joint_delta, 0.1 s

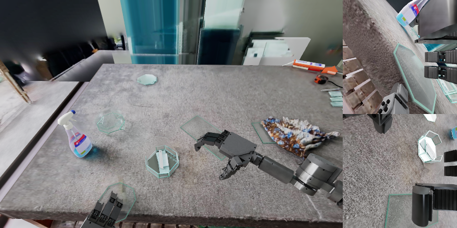R joints -93 61 -128 106 143 -12 61, 408 -173 130, -8 37 -93, -94 -34 -5, 122, tips -60 -28 152, -100 -166 147, -76 -187 143, -6 -90 65. L joints -59 -96 -106 47 -135 -108 20, 257 241 9, 61 0 -79, 79 -10 61, 50, tips -59 81 131, -65 136 125, -43 162 129, -11 105 32. Torso joints 88. Base. Camera 58 1 730, 72 0 -69, 0 -100 -1

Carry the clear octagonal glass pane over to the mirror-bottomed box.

R500500500500500500500502t500499500i500500500m500500500r500500500 L507485496502493503516503t500501499i500500500m500500500r500500500 B500500500
